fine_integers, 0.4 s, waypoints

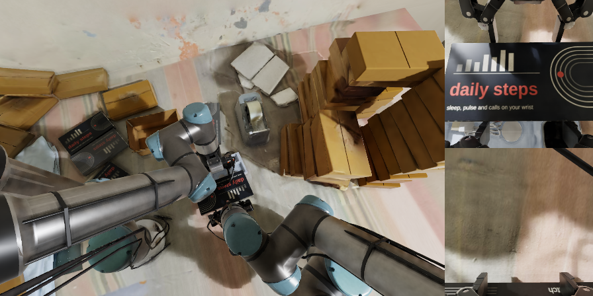R 133 4 42, 23 11 -97, -42 91 0, 87. L 245 53 37, -38 -17 -91, -42 91 1, 87. Camera 81 2 761, 37 5 -93, 7 -100 -3
13336,419,4153,-6169,28198,880,8726,24463,5337,3681,5871,-26605,1178,8722

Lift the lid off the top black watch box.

10564,2,3621,-6123,28127,922,8704,21205,4688,2962,5753,-26547,1207,8760
